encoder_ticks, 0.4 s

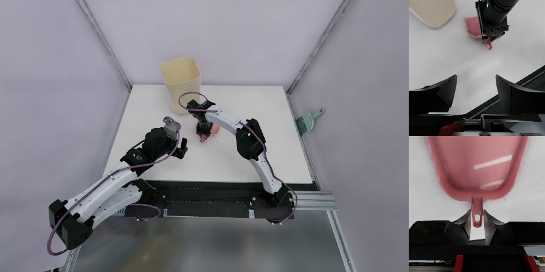R joints 46 137 121 -68 10 61, 333 31 42, 21 -6 -98, -27 -96 0, 27. L joints -35 46 33 -21 -3 -7, 224 152 149, 71 -43 -56, -48 -87 7, 96. Camera -121 12 835, 50 2 -87, 2 -100 -1
2566,3608,3424,1277,2167,2738,27,1648,2574,2427,1809,2018,1966,96

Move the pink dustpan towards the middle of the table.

2566,3613,3434,1269,2167,2737,63,1648,2574,2427,1809,2018,1966,96
